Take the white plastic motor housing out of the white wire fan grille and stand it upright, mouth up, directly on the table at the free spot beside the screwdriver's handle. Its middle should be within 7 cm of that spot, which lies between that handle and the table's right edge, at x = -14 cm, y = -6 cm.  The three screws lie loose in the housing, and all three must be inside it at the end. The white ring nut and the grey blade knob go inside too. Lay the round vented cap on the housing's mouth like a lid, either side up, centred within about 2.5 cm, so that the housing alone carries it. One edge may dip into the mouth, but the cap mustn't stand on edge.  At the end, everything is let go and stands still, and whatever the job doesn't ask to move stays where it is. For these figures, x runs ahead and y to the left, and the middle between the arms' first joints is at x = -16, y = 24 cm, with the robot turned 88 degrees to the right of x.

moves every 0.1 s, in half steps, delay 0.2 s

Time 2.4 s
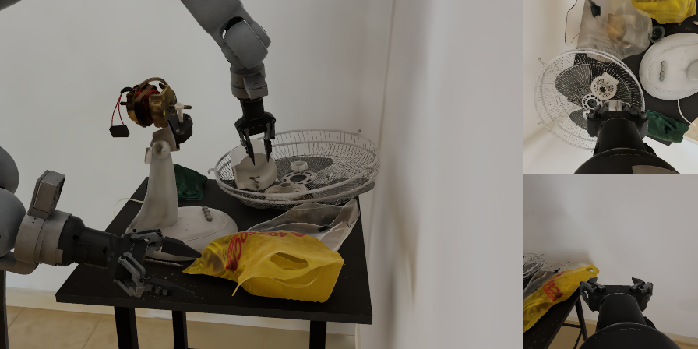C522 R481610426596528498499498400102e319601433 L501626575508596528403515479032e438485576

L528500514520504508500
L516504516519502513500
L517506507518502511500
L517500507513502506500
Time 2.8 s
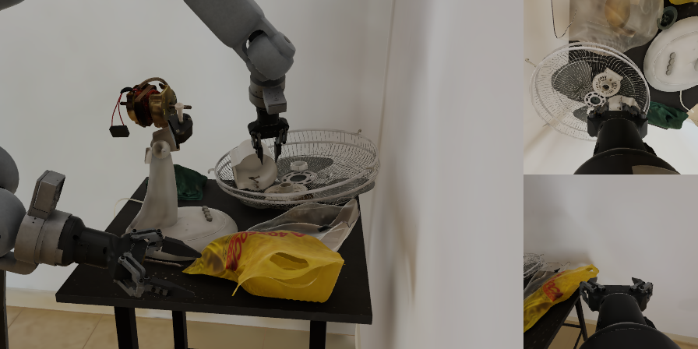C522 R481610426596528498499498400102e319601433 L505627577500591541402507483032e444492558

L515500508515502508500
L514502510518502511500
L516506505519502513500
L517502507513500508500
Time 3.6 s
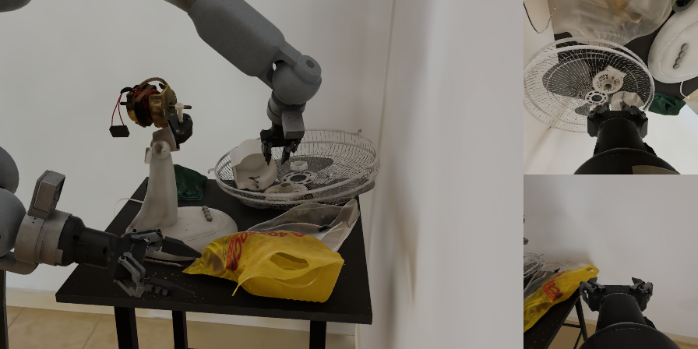C522 R481610426596528498499498400102e319601433 L508628579491582556401500484032e447509544

hold
L499520517
L499542534
L493548542
L492542539
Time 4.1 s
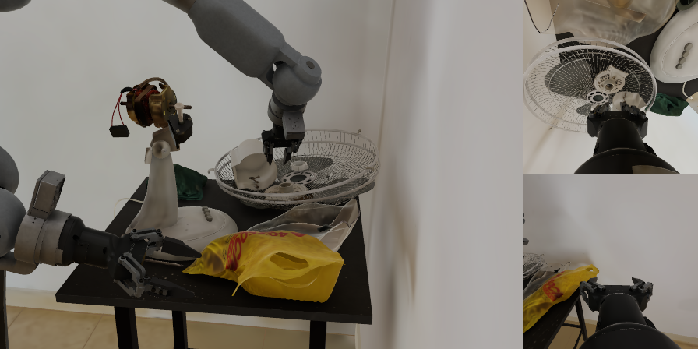C522 R481610426596528498499498400102e319601433 L509631582492582556401500485032e447511545

L497534530
L497532530
L496522520500500500468e501510521
L497508509499500498468e501500515
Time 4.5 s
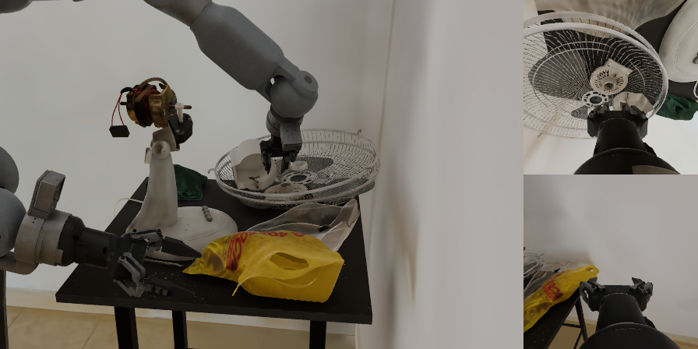C522 R481610426596528498499498400102e319601433 L508638588491582557401500485032e448516549

L499502496497500499479
L497502497498500501492
L496504499501500502492
L498504501500500500492
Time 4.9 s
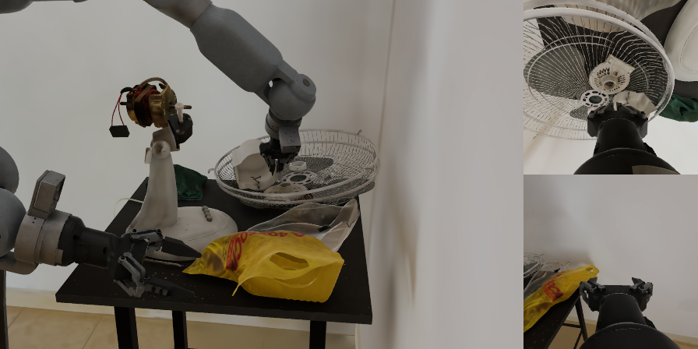C522 R481610426596528498499498400102e319601433 L508639590492582557401501485009e448516551

L500480500487500498492
L500454500472500499492
L499440503463498497492
L498444501463498496492
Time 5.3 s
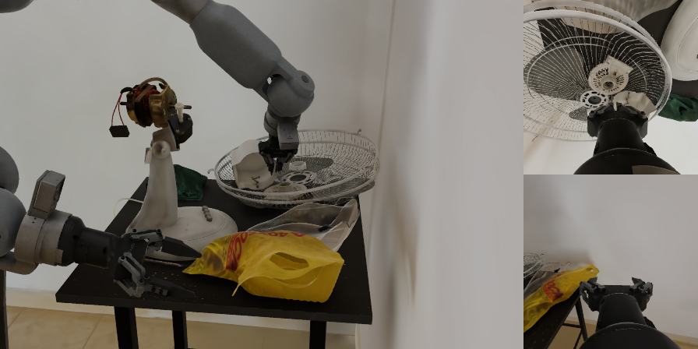C522 R481610426596528498499498400102e319601433 L508635590493587549401500486009e447510556

L493450498461500496492
L497448497459500497492
L499446498461498496492
L499446498461498496492
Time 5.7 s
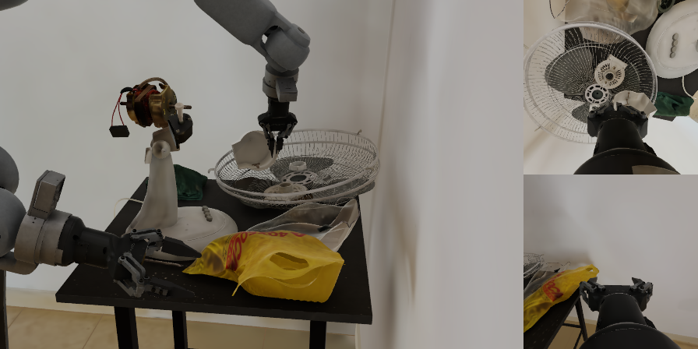C522 R481610426596528498499498400102e319601433 L508625590495597522401498486009e442495573

L501446497461500496492e460480589
L503444501461500496492e460492587
L506466500475498496492
L509486501492498496492
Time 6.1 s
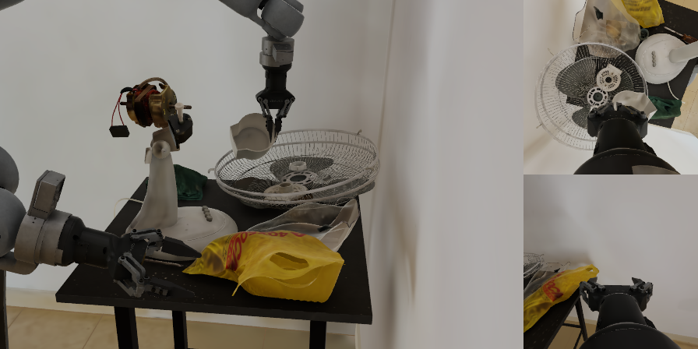C522 R481610426596528498499498400102e319601433 L507615589497600494401496487009e436489588

L502496493
hold
hold
L504498501
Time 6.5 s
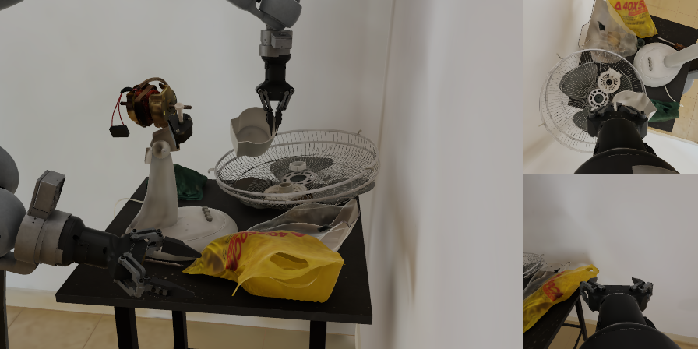C522 R481610426596528498499498400102e319601433 L507613589498600491401497486009e434489593

hold
hold
hold
hold
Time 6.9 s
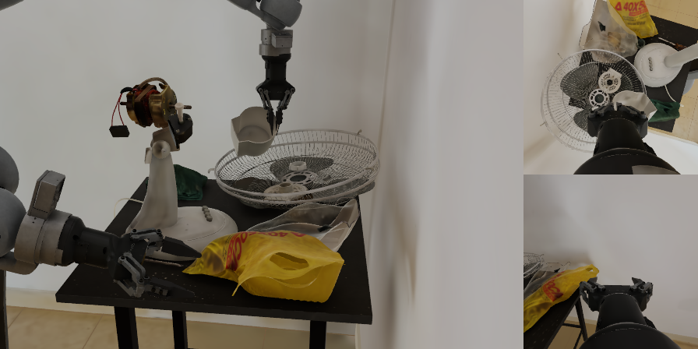C522 R481610426596528498499498400102e319601433 L508613589499600491401497486009e433488594

L470496491491502499492
L442490485482502497492
L422490486478500499492
L446498491487500500492
L447496486485502501492
